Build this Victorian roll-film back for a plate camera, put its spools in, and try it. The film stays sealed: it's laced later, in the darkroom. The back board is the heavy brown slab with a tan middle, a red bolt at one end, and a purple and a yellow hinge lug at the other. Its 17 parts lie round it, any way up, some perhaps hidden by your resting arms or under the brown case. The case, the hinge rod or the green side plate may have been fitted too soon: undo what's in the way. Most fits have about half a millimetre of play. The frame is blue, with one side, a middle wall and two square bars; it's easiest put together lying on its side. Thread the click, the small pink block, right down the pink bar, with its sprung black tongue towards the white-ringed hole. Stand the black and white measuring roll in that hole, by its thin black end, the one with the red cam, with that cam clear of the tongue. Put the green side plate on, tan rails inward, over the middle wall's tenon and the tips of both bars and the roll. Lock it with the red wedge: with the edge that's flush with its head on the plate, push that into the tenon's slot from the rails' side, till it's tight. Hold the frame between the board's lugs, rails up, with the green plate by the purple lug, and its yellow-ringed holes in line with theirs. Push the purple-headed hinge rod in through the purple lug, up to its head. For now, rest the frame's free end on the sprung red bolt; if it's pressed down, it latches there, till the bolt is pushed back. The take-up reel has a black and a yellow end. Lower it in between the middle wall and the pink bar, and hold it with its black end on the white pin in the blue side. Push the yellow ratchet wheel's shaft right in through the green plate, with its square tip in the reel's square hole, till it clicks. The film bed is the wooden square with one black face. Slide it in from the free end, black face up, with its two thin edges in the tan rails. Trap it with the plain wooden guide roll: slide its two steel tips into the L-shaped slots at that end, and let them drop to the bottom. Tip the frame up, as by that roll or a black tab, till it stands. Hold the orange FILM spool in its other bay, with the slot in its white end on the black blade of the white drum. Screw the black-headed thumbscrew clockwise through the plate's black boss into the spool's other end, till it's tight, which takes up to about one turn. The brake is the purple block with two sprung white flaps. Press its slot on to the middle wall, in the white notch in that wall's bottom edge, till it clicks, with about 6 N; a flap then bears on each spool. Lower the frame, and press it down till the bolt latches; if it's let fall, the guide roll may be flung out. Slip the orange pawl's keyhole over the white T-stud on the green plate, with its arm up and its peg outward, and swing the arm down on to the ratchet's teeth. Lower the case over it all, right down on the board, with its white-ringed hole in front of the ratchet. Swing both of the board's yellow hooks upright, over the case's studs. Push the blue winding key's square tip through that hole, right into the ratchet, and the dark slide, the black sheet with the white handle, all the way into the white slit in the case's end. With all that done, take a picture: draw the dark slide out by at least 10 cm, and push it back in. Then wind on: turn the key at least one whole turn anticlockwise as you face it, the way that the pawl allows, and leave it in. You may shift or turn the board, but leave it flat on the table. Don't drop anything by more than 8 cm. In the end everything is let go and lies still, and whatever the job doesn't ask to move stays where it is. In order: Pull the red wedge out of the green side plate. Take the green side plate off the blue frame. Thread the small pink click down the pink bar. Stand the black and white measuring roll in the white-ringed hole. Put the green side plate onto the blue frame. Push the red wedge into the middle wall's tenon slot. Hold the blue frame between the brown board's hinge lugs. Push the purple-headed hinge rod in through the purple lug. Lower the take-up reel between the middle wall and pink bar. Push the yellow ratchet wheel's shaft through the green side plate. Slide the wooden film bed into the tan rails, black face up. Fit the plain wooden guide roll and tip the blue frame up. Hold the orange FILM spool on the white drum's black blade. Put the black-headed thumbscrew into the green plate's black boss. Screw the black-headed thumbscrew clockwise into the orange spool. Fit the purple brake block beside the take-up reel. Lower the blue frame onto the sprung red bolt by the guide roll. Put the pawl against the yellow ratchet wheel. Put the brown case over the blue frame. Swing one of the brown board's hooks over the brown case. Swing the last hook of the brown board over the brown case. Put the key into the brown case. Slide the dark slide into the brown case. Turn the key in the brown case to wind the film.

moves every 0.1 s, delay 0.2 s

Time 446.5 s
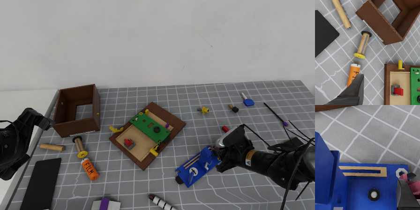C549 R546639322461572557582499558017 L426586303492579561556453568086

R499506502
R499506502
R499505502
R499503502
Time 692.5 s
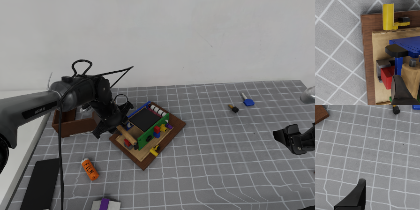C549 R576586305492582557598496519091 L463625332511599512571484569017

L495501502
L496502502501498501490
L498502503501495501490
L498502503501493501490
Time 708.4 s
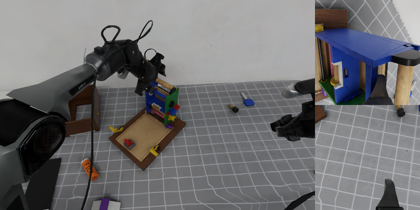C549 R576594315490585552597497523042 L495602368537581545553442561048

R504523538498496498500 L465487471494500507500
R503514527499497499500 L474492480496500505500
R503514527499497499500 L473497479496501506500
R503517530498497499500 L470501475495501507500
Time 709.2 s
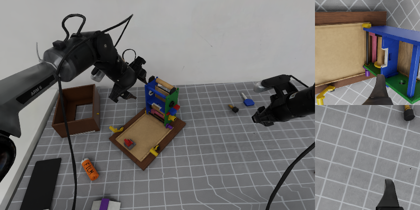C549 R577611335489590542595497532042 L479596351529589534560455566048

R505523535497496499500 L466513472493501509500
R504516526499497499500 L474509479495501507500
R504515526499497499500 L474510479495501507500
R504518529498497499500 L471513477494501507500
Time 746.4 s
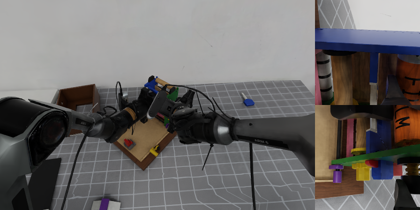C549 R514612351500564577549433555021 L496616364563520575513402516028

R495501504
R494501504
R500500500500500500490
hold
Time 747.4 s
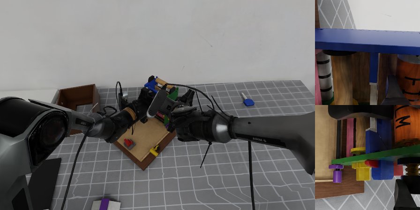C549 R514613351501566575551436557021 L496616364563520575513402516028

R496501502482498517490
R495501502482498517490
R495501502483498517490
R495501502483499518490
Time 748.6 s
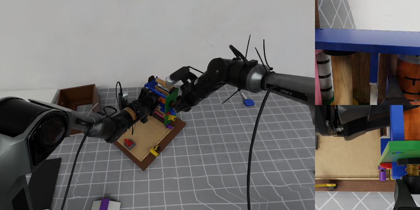C549 R514615351457587523566513574021 L496616364563520575513402516028

R495502501482499517490
R495502500482499518490
R495502500482499518490
R495501500482499518490
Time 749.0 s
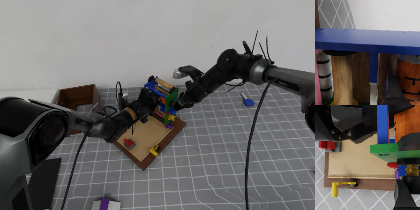C549 R513616350442581505561540568021 L496616364563520575513402516028

R495501500488499512490
R495502500494500507490
R495502501498500503490
R496502502
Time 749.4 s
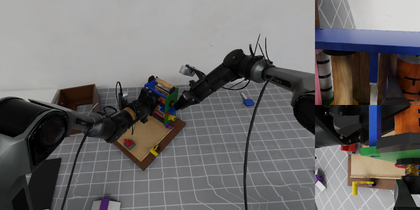C549 R513616350430571491553560560021 L496616364563520575513402516028

R495502502
R495502502
R496502502
R496502501
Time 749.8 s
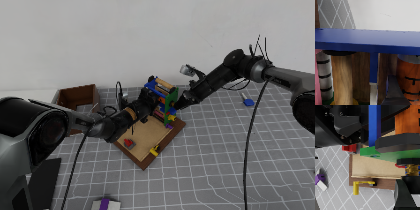C549 R513616350429570491553561559021 L496616364563520575513402516028

R497502501
R498502502
R499501500
R500500499500499500490
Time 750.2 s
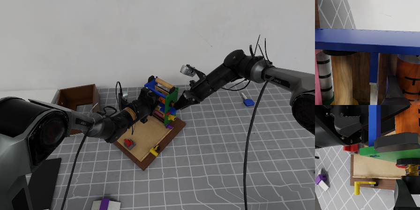C549 R513616350429569490552562559021 L496616364563520575513402516028

R500500500499499500520
R500500500499500500520
R500500499500500500515
R500500498
R500500498
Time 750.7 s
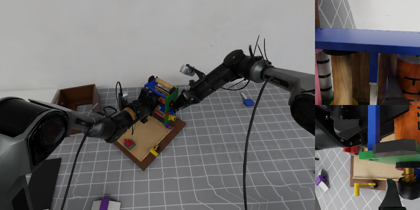C549 R512616350428569490552562559039 L496616364563520575513402516028

R501501497
R501501497
R501500498
hold
hold
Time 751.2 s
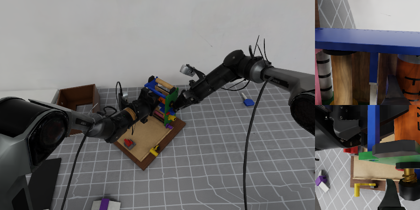C549 R512616350428569490552562559040 L496616364563520575513402516028

hold
hold
hold
hold
hold
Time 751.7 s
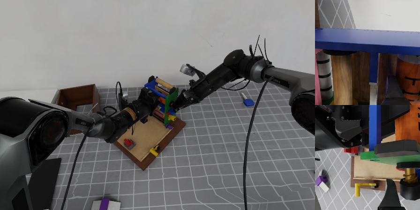C549 R512616350428569490552562559040 L496616364563520575513402516028

R506500496
R511498494
R514490492503499499500
R516483493507499499500
R507470498513497498500
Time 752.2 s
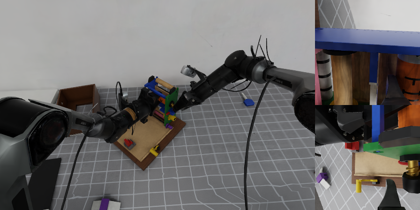C549 R514616348429569490552562559040 L496616364563520575513402516028

R497460504519496497500
R490454506522496496496
R485451507524497497500
R488461509524500496500
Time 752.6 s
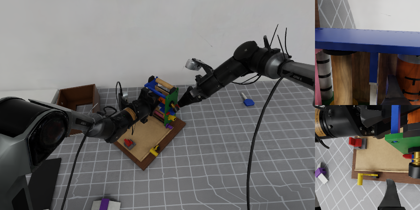C549 R516606347431572497551552569039 L496616364563520575513402516028

R491473512523503495500
R498493515521507494500
R503509516520509492500
R508517516520510491500
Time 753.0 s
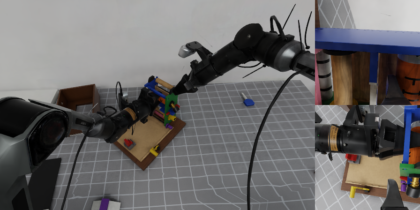C549 R512593350434574516552529580037 L496616364563520575513402516028

R510517516521509491500
R511513514522508492500
R512509513523507492500
R512505510524505492500
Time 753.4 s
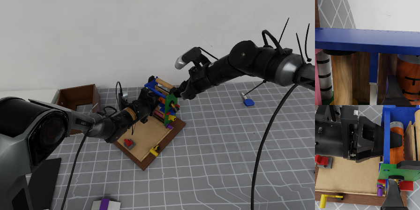C549 R514598353444574537561507579037 L496616364563520575513402516028

R512501508524504492500
R511497504524502492500
R510494502525501493500
R508491499525500494500
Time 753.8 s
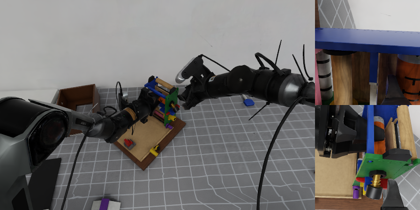C549 R518601354453568557565482574037 L496616364563520575513402516028

R507489496525500495500
R505486492525498495500
R504483490525498496500
R502483488525497497500
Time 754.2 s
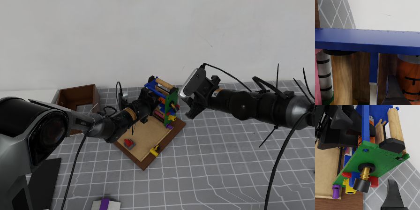C549 R521599352457554572561459567037 L496616364563520575513402516028

R501484487525495497500
R496498492523494495500
R492512497522493494500
R490523502517493495500
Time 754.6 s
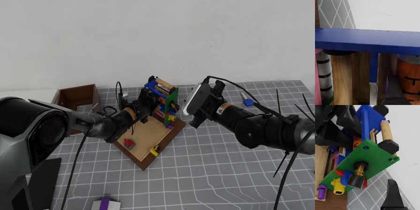C549 R522595348456536582556439557037 L496616364563520575513402516028

R490527503512494495500
R491523502508495497500
R493519502506496498500
R494516502505497499500
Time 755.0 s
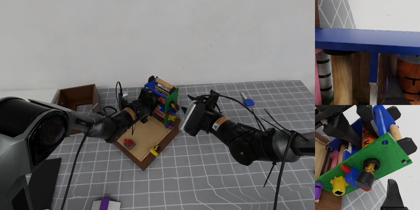C549 R519602347452525584547427549037 L496616364563520575513402516028

R496510502503498499500
R497509501502498499500
R497509500
R497510500502498499500
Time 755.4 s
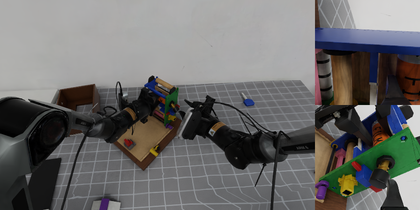C549 R517606348450522583545424547037 L496616364563520575513402516028

R498510500503498500500
R497510499503498500500
R497509499502498500500
R498507500
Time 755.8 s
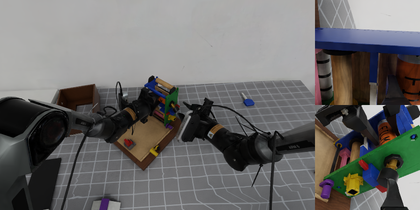C549 R517609347448521583543423547037 L496616364563520575513402516028

R499504500
R500503500
R500502500
R500502501
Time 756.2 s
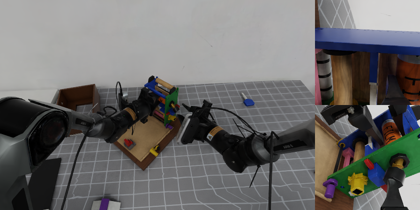C549 R516610347447521582542422547037 L496616364563520575513402516028

R500502501
R499502500
hold
hold
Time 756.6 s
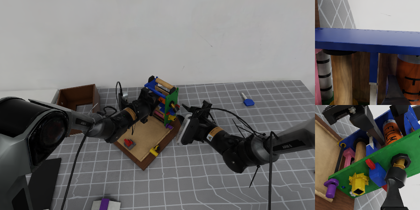C549 R516611347447521582542422547037 L496616364563520575513402516028

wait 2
R498500503
R497501505
R495501506
R494500507
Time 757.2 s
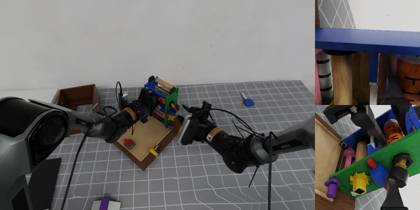C549 R516611347447521582542422547037 L496616364563520575513402516028

R495500509
R495500509
R495502508
R495503508
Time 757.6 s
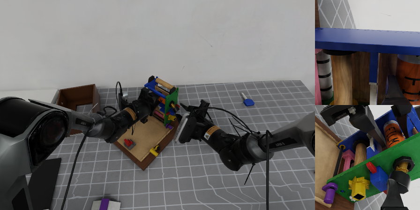C549 R514611349447519582542422546037 L496616364563520575513402516028

R496502509
R496500509
R497500508
R499501505
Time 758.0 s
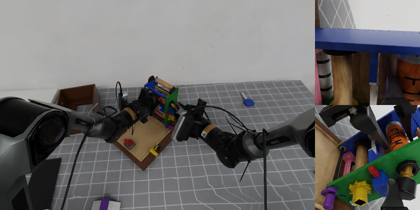C549 R513612351446520582542422546037 L496616364563520575513402516028

R500502504
R501501503
R501501503
R500501503
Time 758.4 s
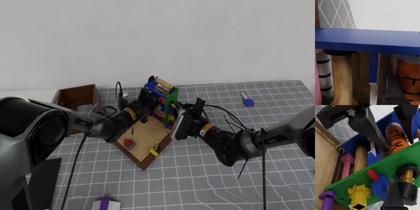C549 R512612352446520582542422546037 L496616364563520575513402516028

R500500503
R501500503
R501500502
hold
hold
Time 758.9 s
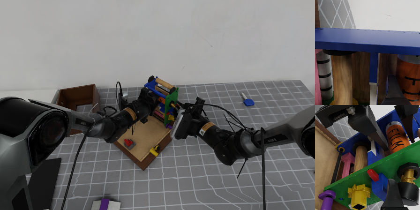C549 R512613352447520582542422547037 L496616364563520575513402516028

R500499500501500500464
R500500500501500500464
R500499500501500500479
R500499500501500500479
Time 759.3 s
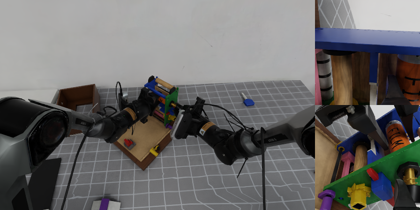C549 R512613353447521582542422547022 L496616364563520575513402516028

R500499500501500500479
hold
hold
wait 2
R499500500495500505490
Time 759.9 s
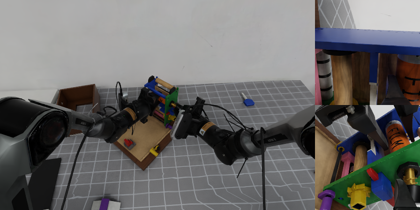C549 R512613353447520582542422546022 L496616364563520575513402516028

R499500501489500510490
R498500502484500514490
R498500502481499516490
R497501501480499517490
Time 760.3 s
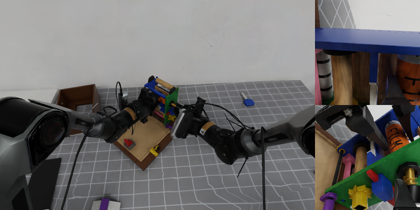C549 R512613353446521581546427550021 L496616364563520575513402516028

R497501501480499517490
R497501501480500517490
R497501502479500517490
R497501502479500516490
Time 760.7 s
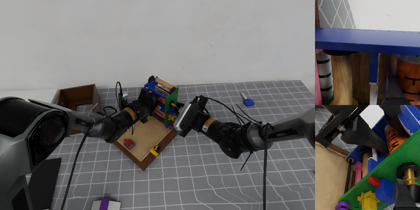C549 R512614353441527576557447563021 L496616364563520575513402516028

R497501502479500516490
R498501502480500516490
R498501502480500516490
R498501502480500516490
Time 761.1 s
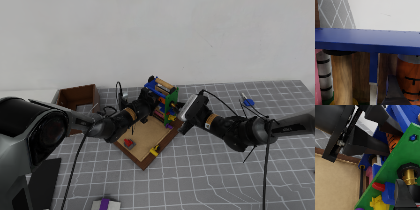C549 R512615353435531569563472572021 L496616364563520575513402516028

R498501502480500516490
R498501502480500516490
R498501502481500516490
R498501502481500516490
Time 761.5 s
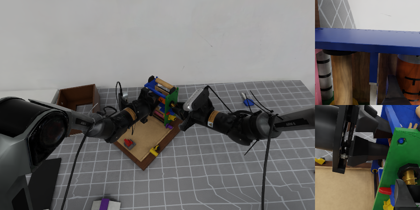C549 R511615352429533562566499575021 L496616364563520575513402516028

R498501501481500515490
R498502501481500515490
R497501501481499515490
R497501501481499516490
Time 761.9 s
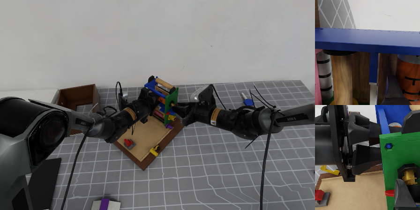C549 R511616352423532556564526573021 L496616364563520575513402516028

R497501501481500516490
R497501501481500515490
R498501501482500515490
R498501501482499515490
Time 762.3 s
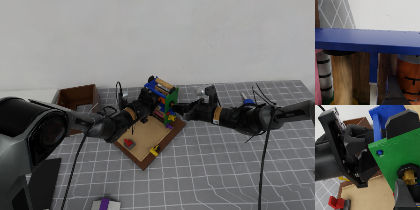C549 R510616351418529549556551565021 L496616364563520575513402516028

R498501501482499515490
R498501501482499515490
R497501501481500515490
R497501501481500515490
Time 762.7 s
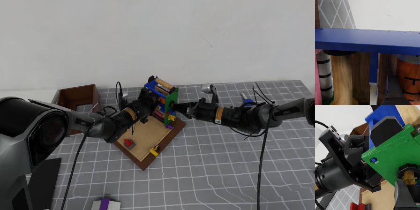C549 R510617351413523543545572553021 L496616364563520575513402516028

R498501502481500515490
R498501502488500509490
R498501502494500504490
R498501502
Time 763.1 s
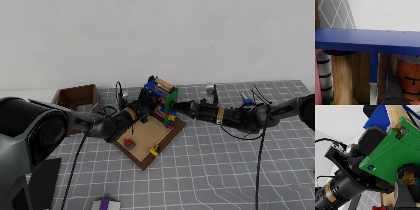C549 R509617350409516539531588537021 L496616364563520575513402516028

R498501502
R498501502
R499501502
R499501502
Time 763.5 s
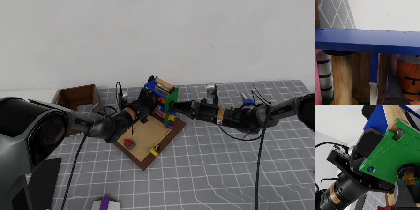C549 R509617350409515539529590534021 L496616364563520575513402516028

R499501502
R499502502
R500500501
R500498500501500500490
R500499501501500500520
R500499501501500500520
R500499500501500500515
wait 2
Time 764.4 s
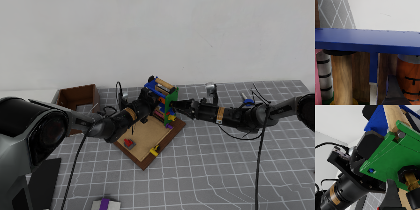C549 R509616350409515538529589534039 L496616364563520575513402516028

hold
hold
hold
hold
hold
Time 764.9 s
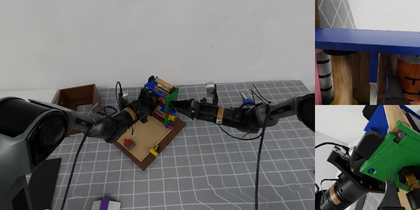C549 R509616350409514538529589535040 L496616364563520575513402516028

hold
hold
hold
R507498498
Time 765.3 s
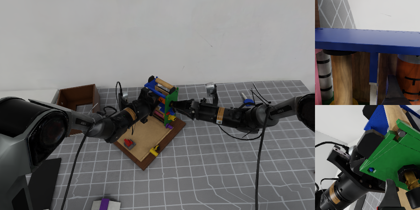C549 R509617350409515538529589535040 L496616364563520575513402516028

R514498495499501500500
R518497493503501496500
R520496492507501492500
R514497493512500487500
R509500495514500484500
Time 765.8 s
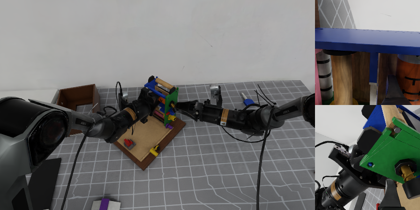C549 R513616348410515540530589535040 L496616364563520575513402516028

R506502497516501482496
R505503498516502481500
R504503499516502481500
R502502500515502481500
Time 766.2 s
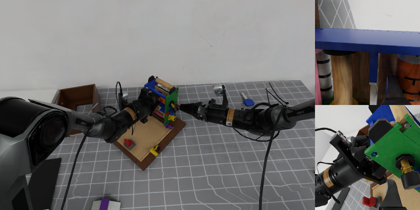C549 R516614347412522542543576549037 L496616364563520575513402516028

R503502501515503481500
R503502501515503482500
R503502501515503482500
R502501501515503482500
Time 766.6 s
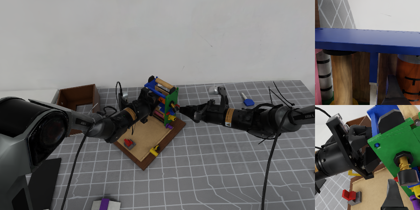C549 R517614346418531548556556561036 L496616364563520575513402516028

R502501501515503482500
R502501501515503482500
R502501501515503482500
R502501501515503482500
